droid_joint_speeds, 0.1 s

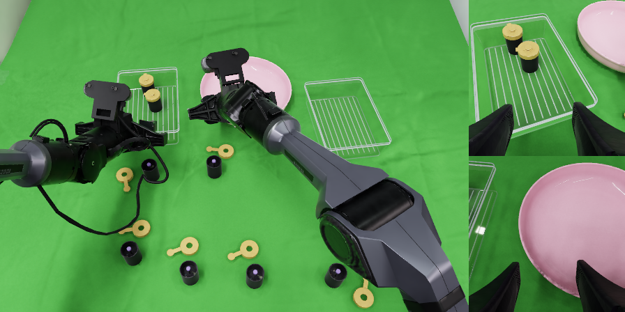R joints 36 146 -124 -27 32 35, 564 26 80, 68 21 -70, 31 -95 1, 48. L joints -13 115 -57 -9 -18 1, 493 190 91, 80 -14 -58, -14 -99 5, 49. Camera 9 -25 688, 57 4 -82, 6 -100 0

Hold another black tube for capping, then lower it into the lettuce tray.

[0.00, 0.00, 0.00, 0.00, 0.00, 0.00, 0.52, -0.75, 0.06, 0.19, -1.65, -0.71, 0.64, 0.50]
